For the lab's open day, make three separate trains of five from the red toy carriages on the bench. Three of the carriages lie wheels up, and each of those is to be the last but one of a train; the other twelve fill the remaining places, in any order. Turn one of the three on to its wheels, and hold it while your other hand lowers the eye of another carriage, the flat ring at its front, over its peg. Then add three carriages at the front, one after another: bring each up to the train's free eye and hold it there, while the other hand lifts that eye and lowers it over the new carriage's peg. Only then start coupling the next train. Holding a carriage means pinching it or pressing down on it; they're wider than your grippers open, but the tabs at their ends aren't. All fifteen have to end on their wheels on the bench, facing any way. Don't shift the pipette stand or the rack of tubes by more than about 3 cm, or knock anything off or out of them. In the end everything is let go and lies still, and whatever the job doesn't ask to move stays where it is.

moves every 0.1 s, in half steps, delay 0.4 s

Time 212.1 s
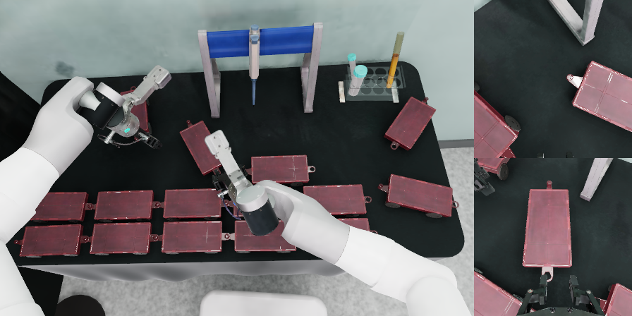C566 R479706329467571562588501547030e572662253 L428706349511598518583501444031e395618267

R486504501e484506497 L465498517508462499500
R494504498 L469500512506464500500
R500502502 L475502510506466498500
L487500507504478498500
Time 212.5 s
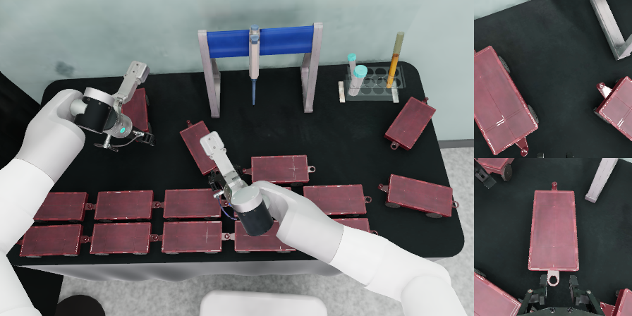C566 R476707329466570562588500548030e569662253 L423706352509597524595499469031e392623264

L486500505504480500500e496494498
L487500507506474500500e498492500
L484498505504478502500
L490504503502484502500
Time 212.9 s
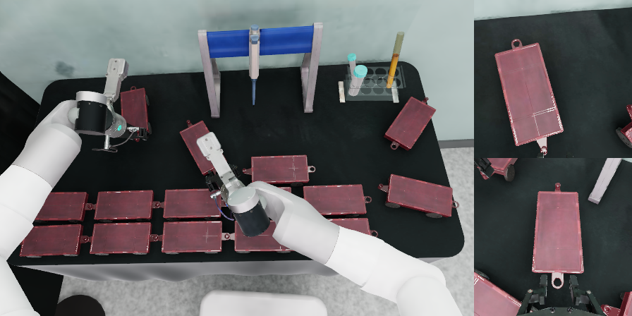C566 R475708329466570562588500548030e568663253 L417706355502595530600500493031e391625262

L492510505502486500500
L496514504502488500500
L496510502502490500500
L502504500
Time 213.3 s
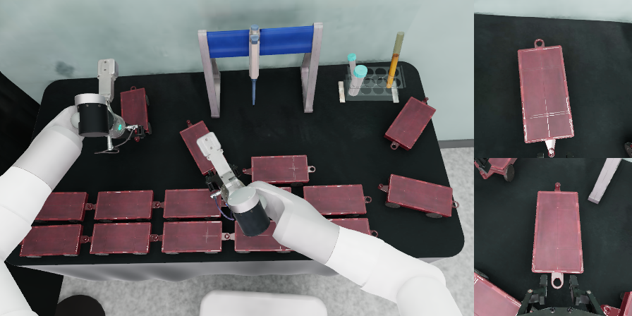C566 R475708329466570562588500548030e568663253 L414706356497594533600500509031e391625262

L502500502
hold
hold
R500506500 L500516504
